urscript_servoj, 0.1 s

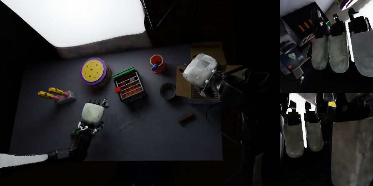R joints 41 -46 85 13 -74 -112, 469 -328 263, -27 38 -89, -81 -59 0, 17, tips 40 92 66, 43 49 71, 22 73 5, 37 71 -9, 48 71 -25. L joints 42 -69 40 -62 -68 138, 412 113 59, 15 -42 -89, 94 -21 26, 88, tips 39 -130 73, 40 -15 78, 22 -72 11, 34 -72 -3, 47 -70 -18. Camera 312 -245 867, 22 19 -96, 0 -98 -20
servoj([0.7146, -0.7966, 1.4823, 0.2262, -1.2872, -1.9569]) # right
rq_move(208) # right
set_thumb([0.040, 0.092, 0.066]) # right
set_index([0.043, 0.049, 0.071]) # right
set_middle([0.022, 0.073, 0.005]) # right
set_ring([0.037, 0.071, -0.009]) # right
set_little([0.048, 0.071, -0.025]) # right
servoj([0.7304, -1.2067, 0.7003, -1.0908, -1.1846, 2.4108]) # left
rq_move(13) # left
set_thumb([0.039, -0.130, 0.073]) # left
set_index([0.040, -0.015, 0.078]) # left
set_middle([0.022, -0.072, 0.011]) # left
set_ring([0.034, -0.072, -0.003]) # left
set_little([0.047, -0.070, -0.018]) # left

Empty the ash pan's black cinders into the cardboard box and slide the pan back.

servoj([0.7360, -0.8891, 1.7081, 0.2868, -1.3532, -1.9805]) # right
rq_move(255) # right
rq_move(0) # left
set_index([0.040, -0.016, 0.078]) # left
